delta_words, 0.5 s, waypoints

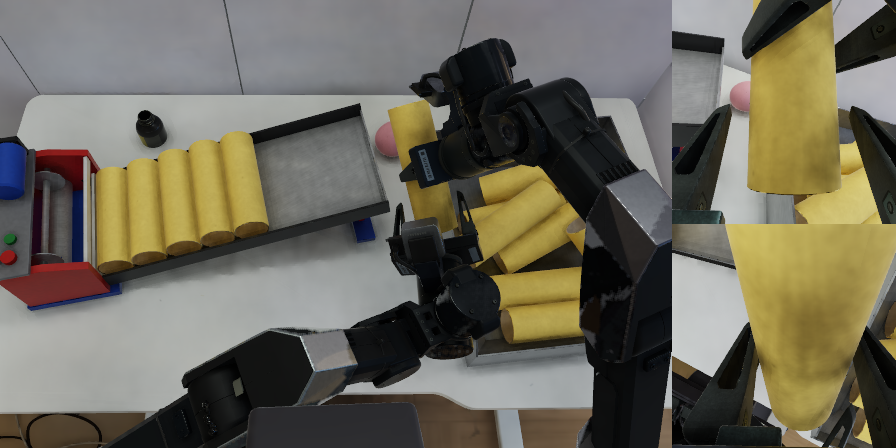R 126 630 412, -34 88 32, 89 20 42, 54. L 134 651 369, -3 5 100, 93 -37 4, 77. Camera 863, 1 88 47, 100 -1 0

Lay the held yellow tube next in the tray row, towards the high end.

R up 1 tipaway 0 close 11 L right 2 down 2 away 9 tipaway 0 close 36
